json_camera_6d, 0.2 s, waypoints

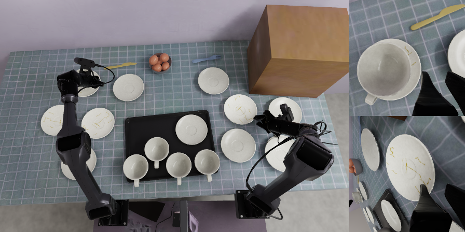R 380 20 1035, -50 -19 85, 52 71 47, 31. L -372 -165 1069, 9 -13 99, 97 24 -5, 31. Camera 1033, -2 -37 -93
{"right": {"position": [0.380, 0.020, 1.035], "rotation": [0.696, -0.672, 0.253, 0.520, 0.715, 0.468], "gripper": 0.031}, "left": {"position": [-0.372, -0.165, 1.069], "rotation": [0.231, -0.962, -0.148, 0.969, 0.241, -0.055], "gripper": 0.031}}

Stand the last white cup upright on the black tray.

{"right": {"position": [0.380, 0.020, 1.035], "rotation": [0.695, -0.673, 0.253, 0.520, 0.714, 0.470], "gripper": 0.032}, "left": {"position": [-0.389, -0.175, 1.077], "rotation": [0.307, -0.937, -0.168, 0.951, 0.310, 0.008], "gripper": 0.032}}
